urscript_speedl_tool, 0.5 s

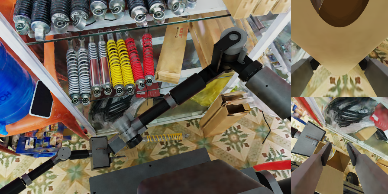R -101 828 240, -23 91 35, 78 -4 62, 31. L -125 1027 201, 86 48 17, 19 0 -98, 52. Camera 1210, 0 89 45, 100 0 0

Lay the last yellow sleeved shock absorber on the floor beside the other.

speedl(in_tool([-0.048, -0.056, 0.024, -0.15, -0.79, 0.87]), a=5) # right
rq_move(162) # right
speedl(in_tool([0.000, 0.000, 0.000, 0.00, 0.00, 0.00]), a=5) # left
rq_move(126) # left
